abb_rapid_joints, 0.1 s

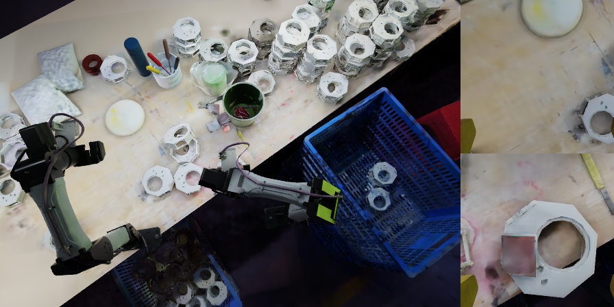R joints 65 83 61 -57 27 64, 186 -89 122, 48 -4 -87, -4 -100 3, 93. L joints 13 78 98 -83 6 12, 279 358 302, 46 1 -89, -1 -100 -1, 94. Camera -43 -60 1133, 28 -4 -96, -15 -99 0
T_ROB_R: MoveAbsJ [65.3,83.3,60.8,-57.0,27.2,64.2], vmax, fine, tool0;
T_ROB_R: g_MoveTo 93.2;
T_ROB_L: MoveAbsJ [12.9,78.0,98.4,-83.3,5.6,12.2], vmax, fine, tool0;
T_ROB_L: g_MoveTo 94.4;

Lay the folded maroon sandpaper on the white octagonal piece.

T_ROB_R: MoveAbsJ [65.2,82.1,62.2,-58.3,27.3,64.6], vmax, fine, tool0;
T_ROB_R: g_MoveTo 94.2;
